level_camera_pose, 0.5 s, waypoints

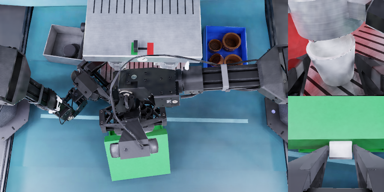R -30 663 88, 5 95 -32, -99 1 -11, 26. L -94 747 311, 68 9 73, 70 19 -68, 48. Camera 801, -1 96 27, 100 1 0
R493666272505595468401501489026 L477687328568509573570519432048

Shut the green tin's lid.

R492680280504598481400502490021 L477687328568509573570519432007
